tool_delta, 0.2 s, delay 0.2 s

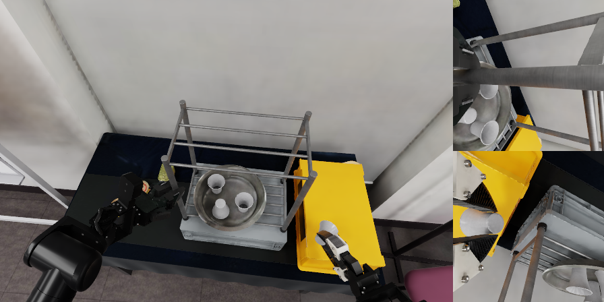R 317 854 252, -18 62 76, -32 -77 55, 39. L -149 702 361, 55 47 69, 78 0 -63, 18. Camera 1051, 0 82 58, 100 0 0

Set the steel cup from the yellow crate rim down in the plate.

R503506499499500571461 L500500500500500500482
